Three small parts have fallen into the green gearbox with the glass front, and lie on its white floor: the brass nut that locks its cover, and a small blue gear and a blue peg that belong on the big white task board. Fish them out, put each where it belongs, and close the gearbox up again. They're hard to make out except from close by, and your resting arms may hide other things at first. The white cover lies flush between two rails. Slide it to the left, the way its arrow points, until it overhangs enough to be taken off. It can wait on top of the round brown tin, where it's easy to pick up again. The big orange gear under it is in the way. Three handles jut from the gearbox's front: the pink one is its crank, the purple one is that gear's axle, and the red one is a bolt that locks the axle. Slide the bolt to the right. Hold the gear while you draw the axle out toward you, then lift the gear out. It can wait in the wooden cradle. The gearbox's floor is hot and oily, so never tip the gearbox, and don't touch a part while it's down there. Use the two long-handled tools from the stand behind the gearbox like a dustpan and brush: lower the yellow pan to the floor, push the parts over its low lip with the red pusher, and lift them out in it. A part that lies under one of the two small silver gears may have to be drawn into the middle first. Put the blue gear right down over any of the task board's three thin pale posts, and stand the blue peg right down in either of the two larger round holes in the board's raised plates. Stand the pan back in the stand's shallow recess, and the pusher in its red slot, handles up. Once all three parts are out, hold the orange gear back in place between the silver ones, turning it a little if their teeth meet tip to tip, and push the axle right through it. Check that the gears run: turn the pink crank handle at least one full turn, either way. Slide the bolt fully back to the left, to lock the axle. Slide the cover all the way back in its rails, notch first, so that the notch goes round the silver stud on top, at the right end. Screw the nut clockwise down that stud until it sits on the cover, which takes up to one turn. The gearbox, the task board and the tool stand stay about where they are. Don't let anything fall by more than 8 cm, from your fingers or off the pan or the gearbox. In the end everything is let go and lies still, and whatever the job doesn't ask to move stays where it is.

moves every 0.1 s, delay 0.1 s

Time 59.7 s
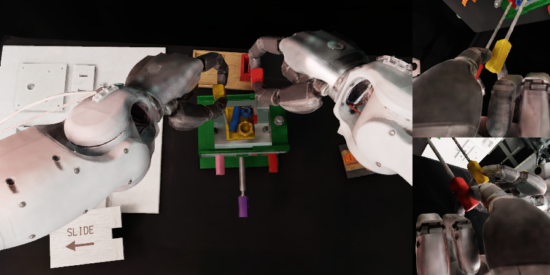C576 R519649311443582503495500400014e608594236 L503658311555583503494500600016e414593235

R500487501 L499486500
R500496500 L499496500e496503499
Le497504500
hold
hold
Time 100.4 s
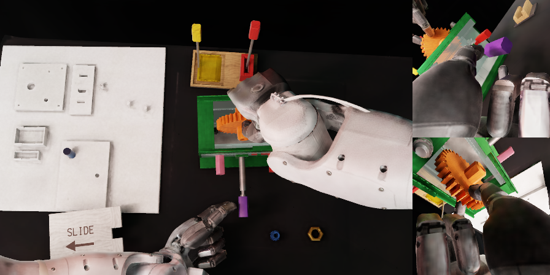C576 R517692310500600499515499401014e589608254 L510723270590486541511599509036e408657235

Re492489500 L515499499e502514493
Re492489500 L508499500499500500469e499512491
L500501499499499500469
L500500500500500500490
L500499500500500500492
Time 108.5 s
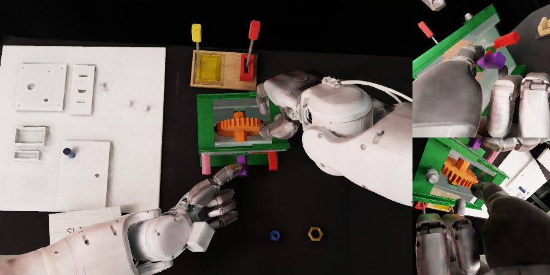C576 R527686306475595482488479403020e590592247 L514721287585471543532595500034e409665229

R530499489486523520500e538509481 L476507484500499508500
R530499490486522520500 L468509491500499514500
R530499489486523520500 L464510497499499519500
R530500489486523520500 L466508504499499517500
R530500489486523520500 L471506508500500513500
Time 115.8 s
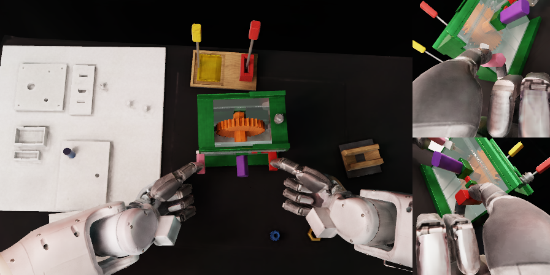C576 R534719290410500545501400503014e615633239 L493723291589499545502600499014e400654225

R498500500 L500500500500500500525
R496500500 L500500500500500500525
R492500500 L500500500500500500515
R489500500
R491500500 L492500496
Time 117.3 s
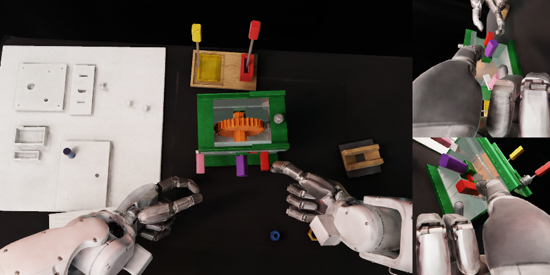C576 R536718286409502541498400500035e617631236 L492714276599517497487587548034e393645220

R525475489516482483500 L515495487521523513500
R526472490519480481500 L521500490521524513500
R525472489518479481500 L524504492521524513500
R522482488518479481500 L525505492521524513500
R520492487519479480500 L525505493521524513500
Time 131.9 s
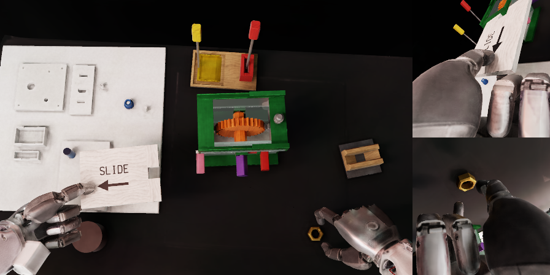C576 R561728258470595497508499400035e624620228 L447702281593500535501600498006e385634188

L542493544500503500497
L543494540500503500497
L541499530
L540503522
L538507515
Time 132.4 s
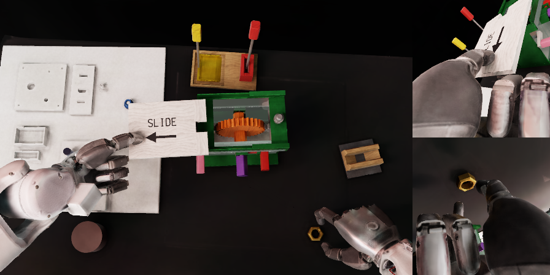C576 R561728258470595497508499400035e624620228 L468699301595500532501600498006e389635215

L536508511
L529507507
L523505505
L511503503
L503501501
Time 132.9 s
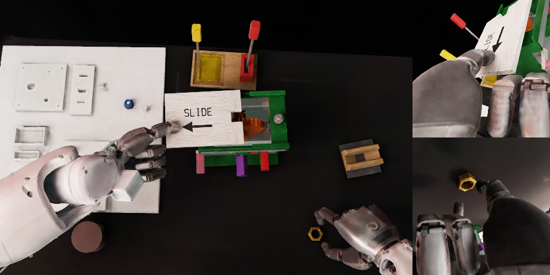C576 R561728258470595497508499400035e624620228 L483702306595500532501600498006e396638228

hold
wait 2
L501505499500501500497
L502509498500502500497
L503510499
L503509500
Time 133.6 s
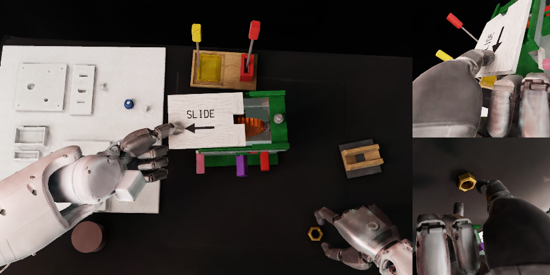C576 R561728258470595497508499400035e624620228 L484705306595500531501600498006e397639229

L507506500
L510502500
L510501500
L509500500
L506500500500501500527
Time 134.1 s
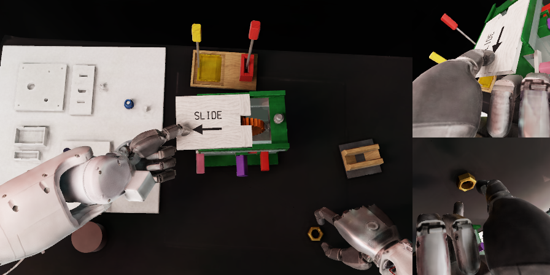C576 R561728258470595497508499400035e624620228 L488707306595500530501600498006e399640231

L502500500500501500527
L500500499500500500518
hold
hold
hold
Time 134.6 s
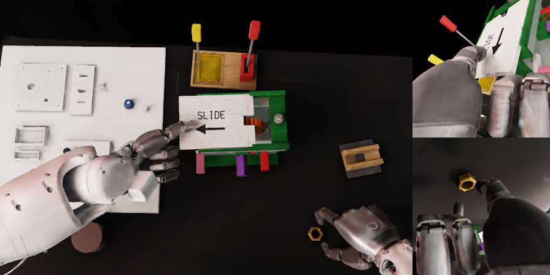C576 R561728258470595497508499400035e624620228 L489707306595500530501600498028e399640231

hold
L491501500
L482501500
L476500499500500502500
L474500498499500503500
L480502496496500510512
L487505495494500517512
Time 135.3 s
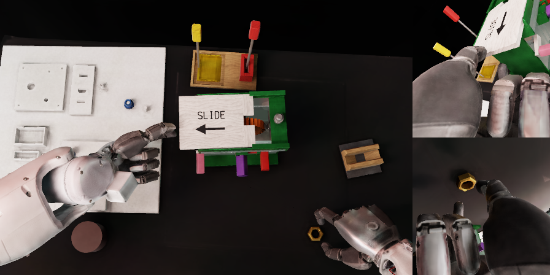C576 R561728258470595497508499400035e624620228 L479708305595505530496600496031e396638228

L491504495494499519517
L491505494493499519512
L493505494494500517514
L494504495495500515510
L503504497497500509506e511483515
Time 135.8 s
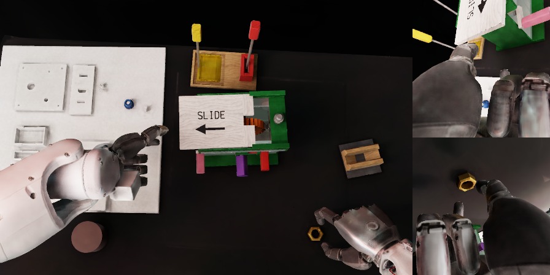C576 R561728258470595497508499400035e624620228 L473710302587540528463592484055e397632229

L511505499499501503500e512486517
L508502500
L502501500
hold
hold
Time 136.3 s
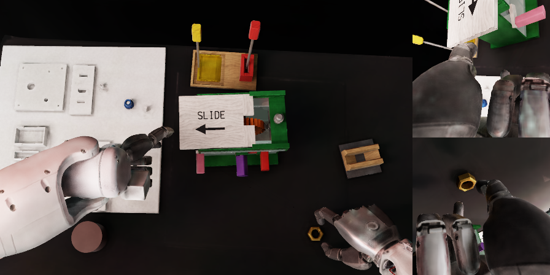C576 R561728258470595497508499400035e624620228 L475712301585545527458589483058e400628234

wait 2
R498505500 L506500500
R495510500 L510500500
R494514500500501500500 L516501500
R495515500501502500500 L521501501e514495516
R497512500e499514502 L524500501e517493517
R499510500e502512497 L525499501
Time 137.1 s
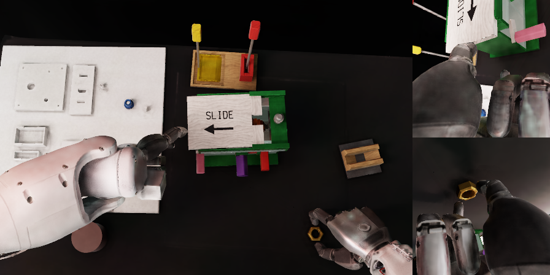C576 R559734258470596498506500400035e621625232 L483712302585545527459589482058e404627239

R501505500499500500478 L521500500
R500501499500500500478 L518500500
R500500500500500500491 L513500500
R499500500500500500491 L509500500e509493507
R500500500500500500491e504503493 L500500497e504490503
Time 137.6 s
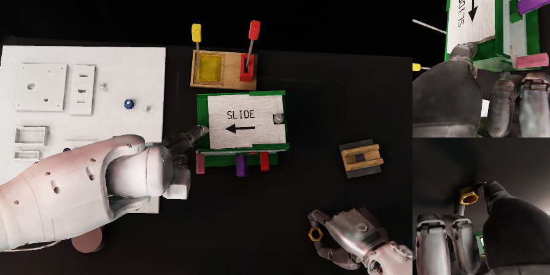C576 R558736258470595498506499400026e622627231 L492712302585545527458589482058e410628244

Re505504492 L495499495
R500493500 L495500490
R500485501 L498499487
R500474502 L499499489
R500465503 L499500491
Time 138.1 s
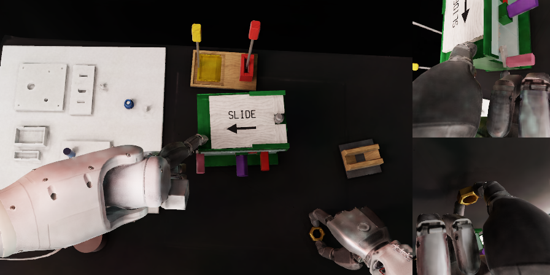C576 R558731258470595497506499400026e625625226 L491712297585545526458589483058e409625243

R500453508500499500490e522485451 L499500495e501493501
R498444513500497500490e522492440 Le504492503
R494445524501492500490
R490450531501487500490
R487452536501483500490
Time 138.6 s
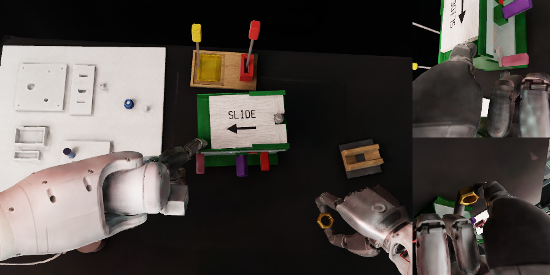C576 R556705265471596494516498401026e631617209 L491712295585545527458589483058e409623243

R485454538501481500490
R482460541500480499490
R480466544500480499490 Le504493503
R477478548500481499490 Le505492503
R475487551500482499490
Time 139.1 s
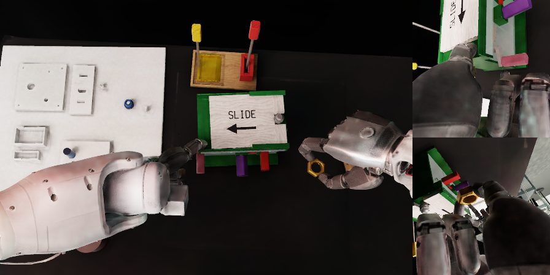C576 R547685289475596485549499413026e621605226 L491712295585545527458589483058e410622244

R474495549500483499490
R475501547500485500490
R482511531499490500490
R489518517499494500490
R496520507
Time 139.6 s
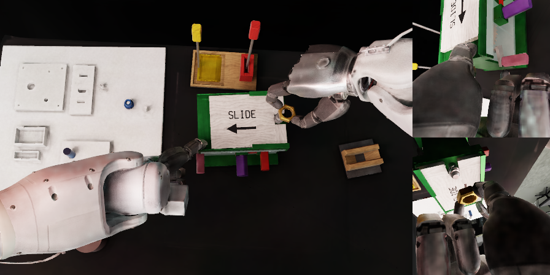C576 R536685312481596480569498428026e601606248 L491712295585545527458589483058e410622244

R499519500 Le505493503
R501511499 Le505493503
R501503499e505507499
Re505506498
hold
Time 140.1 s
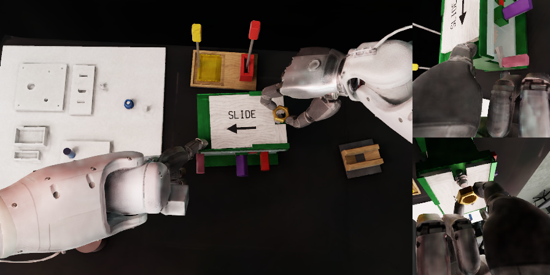C576 R534691313482596479570498429026e598610250 L491712295585545527458589483058e411620244

hold
hold
hold
hold
hold
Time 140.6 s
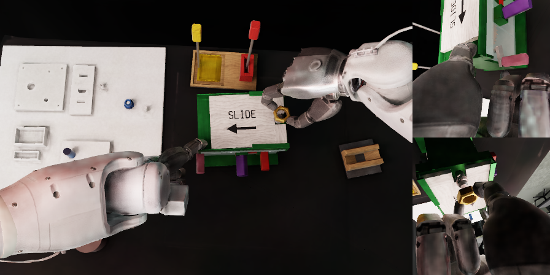C576 R535691313481596479570498429026e599611250 L491712295585545527458589483058e411620244

hold
R500503501
R499506501500500502490
R498507501
R499507501
R499506500
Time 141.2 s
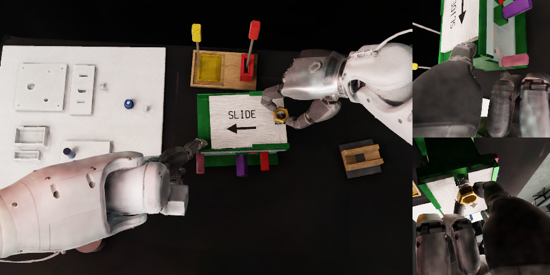C576 R535693313480596479570499428026e599613251 L491712295585545527458589483058e411620244

R500506500
R500505501
R499504500
R499502500500500501514e503505499
R500500500500500501512e503505499
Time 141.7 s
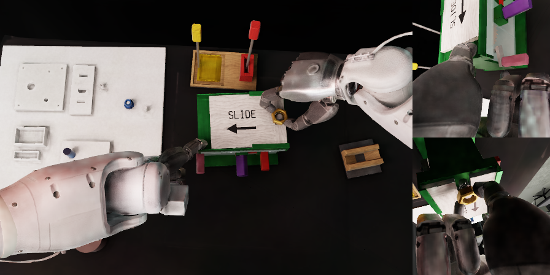C576 R535696313479596479570499429027e599614251 L491712295585545527458589483058e411620244

R500499500500500501507
hold
hold
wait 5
R501504500500499498500
R502507500499497497500
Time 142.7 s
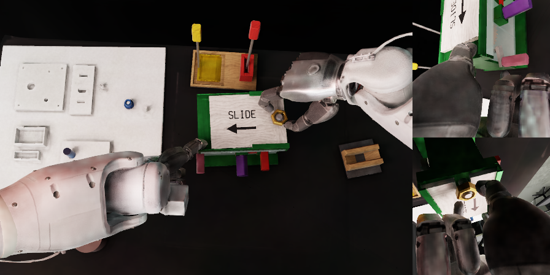C576 R535696313479595479570500429033e599615251 L491712295585545527458589483058e411620244

R501505499499499498481
R500502499500501500481
R501501500500510500492
R501501500500518500492
R501501499500528500492
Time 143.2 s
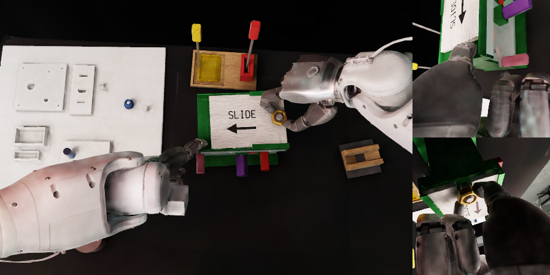C576 R535697313479596480564498423026e600615250 L491712295585545527458589483058e411620244

R501501499500536499490
R502501498500538499490
R502501498500537500490
R501501498500526500490
R501501499500515500490
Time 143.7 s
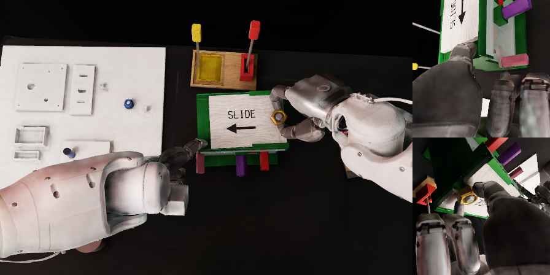C576 R535698311471596497506499400026e608614245 L491712295585545527458589483058e411620244

R501501499499507500490
hold
R501501500500497499514
R501501500500493499511
R501501500499477499506
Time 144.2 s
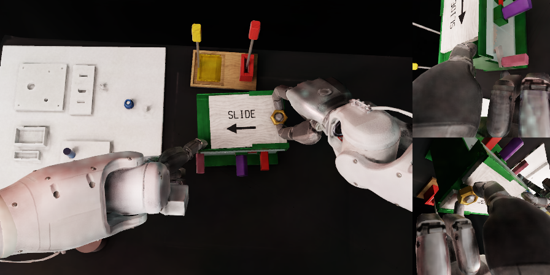C576 R535698311471596499500499400029e608614245 L491712295585545527458589483058e411620244

R501500501499463500500
R501500501500459500500
R500501500500457499500
R500502500499468499500
R499502499499480500500
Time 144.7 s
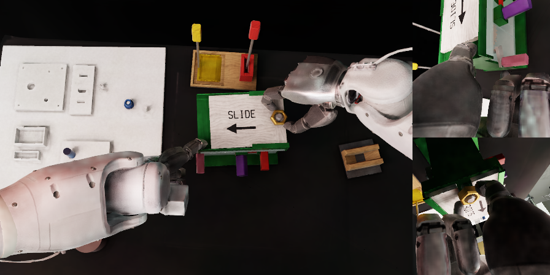C576 R535697313478596481562499422032e602615249 L491712295585545527458589483058e411620244

R499502498500490500500
R500501498
R501501499499501499482
R501501499499502499482
R501501499500510500488
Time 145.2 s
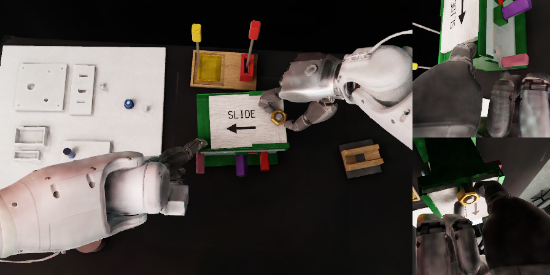C576 R535698313481596478571498430030e599616251 L491712295585545527458589483058e411620244

R501501499500518500489
R501501499500529499489
R501501498500536499490
R502501498500537500490
R501501498500537500490
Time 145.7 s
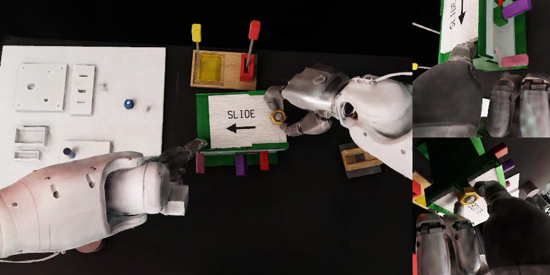C576 R535698312473596490531499405030e606614246 L491712295585545527458589483058e411620244

R501501498499527500490
R501501498499516500490
R501501499500508500490
hold
R501501499500496499514
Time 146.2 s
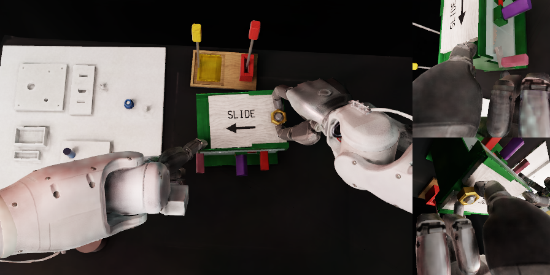C576 R535698311470596500497499400030e608615245 L491712295585545527458589483058e411620244

R501501499499492499508
R501501500499478499500
R501500501500464500500
R501500500499459500500
R500501500499457499500
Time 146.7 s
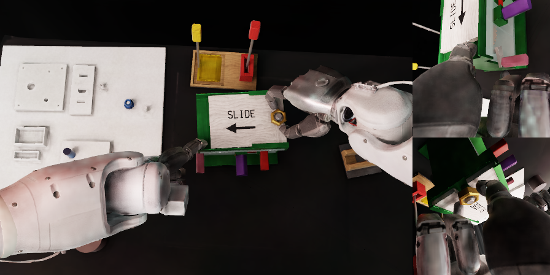C576 R536698312473596488537499407035e606615246 L491712295585545527458589483058e411620244

R499501500499468499500
R499501501500481500500
R499500500500491500500
R499500500
hold
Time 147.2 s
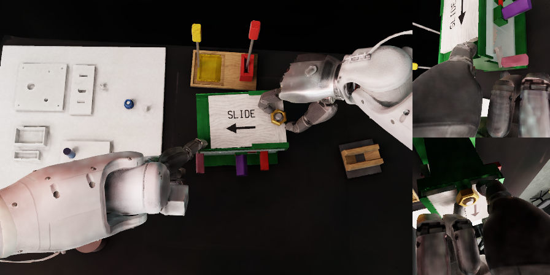C576 R535698313481596478572498431035e598617252 L491712295585545527458589483058e411620244

hold
hold
hold
R500500500500502500481
R500500500500502500481
R502500500500510500491
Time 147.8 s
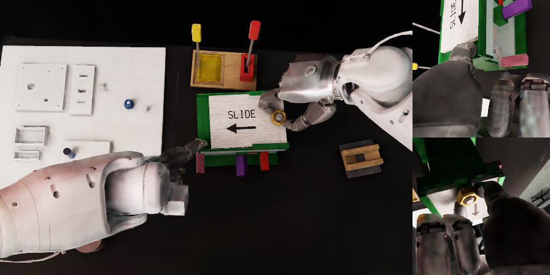C576 R535698313481596478571498430027e599617251 L491712295585545527458589483058e411620244

R501500500500518500491
R501500499500529500491
R501501499500537500490
R502501499500538500490
R502500499501537499490
